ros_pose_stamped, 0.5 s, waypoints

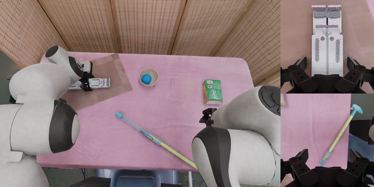R 325 -240 298, -4 1 -100, -100 -3 4, 85. L 629 320 19, 4 -25 -97, -99 -14 -1, 85. Camera 226 -7 869, 39 2 -92, 8 -100 1
right_pose: {position: {x: 0.3252, y: -0.2404, z: 0.2978}, orientation: {x: 0.717, y: -0.696, z: -0.016, w: 0.009}}
right_gripper: {position: 0.0849}
left_pose: {position: {x: 0.6292, y: 0.3200, z: 0.0194}, orientation: {x: 0.748, y: -0.651, z: 0.099, w: 0.081}}
left_gripper: {position: 0.0849}

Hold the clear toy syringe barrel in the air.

left_pose: {position: {x: 0.5953, y: 0.2816, z: 0.0997}, orientation: {x: 0.723, y: -0.681, z: 0.087, w: 0.070}}
left_gripper: {position: 0.0850}
